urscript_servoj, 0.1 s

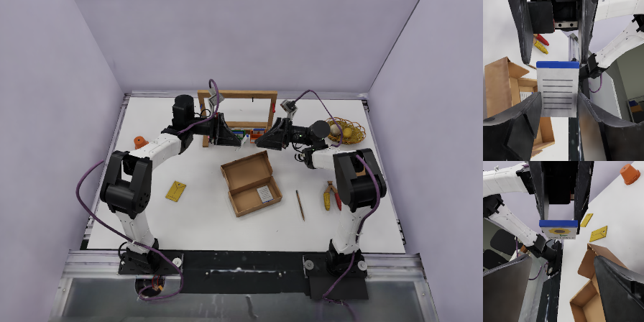R joints 12 113 58 76 -73 68, 355 -52 227, 6 99 10, 64 4 -77, 70. L joints -18 107 71 23 75 -36, 351 24 232, -6 -100 -7, -66 -2 75, 43. Camera -149 10 974, 50 0 -87, 1 -100 1
servoj([0.2096, 1.9737, 1.0081, 1.3260, -1.2721, 1.1954]) # right
rq_move(59) # right
servoj([-0.3158, 1.8682, 1.2315, 0.4048, 1.3167, -0.6236]) # left
rq_move(134) # left

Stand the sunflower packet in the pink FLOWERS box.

servoj([0.2595, 1.9473, 1.0319, 1.2248, -1.1920, 1.1228]) # right
rq_move(56) # right
rq_move(166) # left
